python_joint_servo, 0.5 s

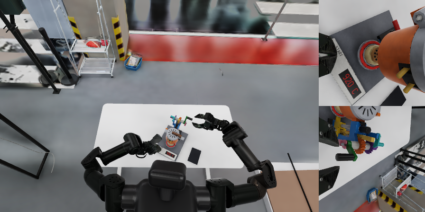R joints -34 -68 26 -116 -35 36 40, 535 -222 280, 51 60 -62, 85 -43 30, 41. L joints -44 44 -61 -119 68 62 16, 395 22 68, 32 -47 -82, -83 -56 0, 0. Camera -109 45 1399, 56 -1 -83, 2 -100 2
right.servo_j([-0.597, -1.182, 0.446, -2.019, -0.605, 0.632, 0.701])
right.gripper.move(0.041)
left.servo_j([-0.774, 0.764, -1.058, -2.082, 1.189, 1.080, 0.281])
left.gripper.move(0.000)

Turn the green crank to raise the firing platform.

right.servo_j([-0.646, -1.102, 0.505, -1.984, -0.540, 0.653, 0.700])
right.gripper.move(0.039)
